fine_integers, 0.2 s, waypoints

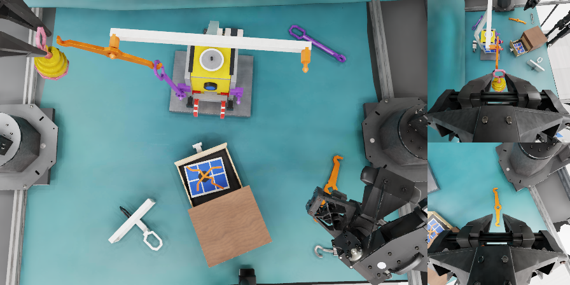R -142 -267 117, 45 -23 -86, -45 -89 0, 26. L 106 262 321, -6 -67 -74, -100 9 0, 28. Camera -150 0 778, 20 -1 -98, -2 -100 0
-14186,-26672,11726,28377,-6820,7751,2595,10634,26182,32147,17018,-18548,6594,2811

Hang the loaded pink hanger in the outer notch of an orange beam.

-14192,-26677,11724,28390,-6827,7734,2600,11165,25334,31894,17033,-18409,6662,1694
